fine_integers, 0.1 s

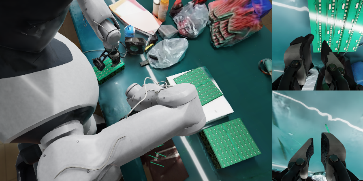R 270 -54 45, 0 0 -100, -28 96 1, 11. L 293 268 118, 1 0 -100, -16 99 0, 10. Camera 105 -336 968, 22 40 -89, 88 -48 0
27019,-5365,4493,4426,-31081,-82,1106,29315,26808,11771,-2552,31247,65,1040

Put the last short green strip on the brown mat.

27454,-4356,4188,6192,-30860,-49,1134,29304,26807,11768,-2547,31251,73,1059
